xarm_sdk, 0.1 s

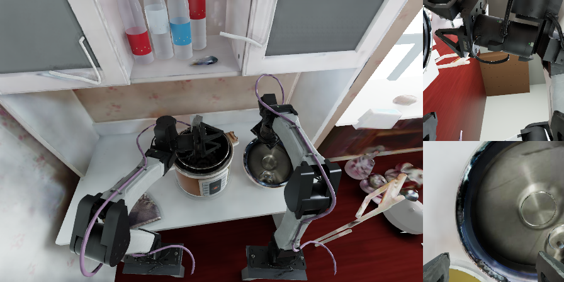R 413 -206 209, 35 -13 -93, -73 -65 -19, 62. L 311 -3 324, 19 -98 -5, -13 -7 99, 81. Camera -103 9 823, 63 2 -78, 3 -100 0
right.set_servo_cartesian([412.7, -205.7, 209.4, -168.3, -18.8, -52.2])
right.set_gripper_position(584)
left.set_servo_cartesian([310.9, -3.2, 324.4, 92.8, -8.2, 10.5])
left.set_gripper_position(766)

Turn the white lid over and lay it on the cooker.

right.set_servo_cartesian([419.7, -199.3, 199.0, -170.8, -17.4, -51.6])
right.set_gripper_position(592)
left.set_servo_cartesian([310.7, -3.2, 324.5, 92.8, -8.3, 10.4])
left.set_gripper_position(774)
